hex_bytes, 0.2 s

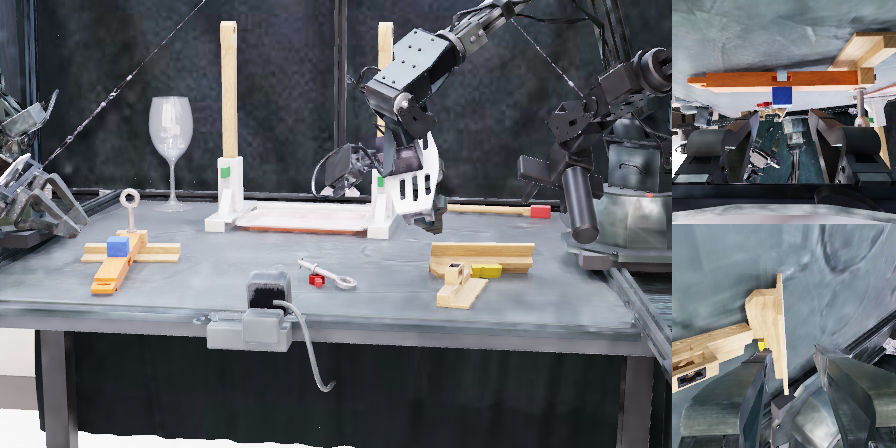R 127 235 1258, 29 75 59, 2 -62 78, 27. L -342 251 1286, 86 50 8, -2 -12 99, 47. Camera 321, 0 19 98, 100 -1 0

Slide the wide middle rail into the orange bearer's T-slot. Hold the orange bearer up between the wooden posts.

7FA7F18198117EF7FB823800800800800800800140
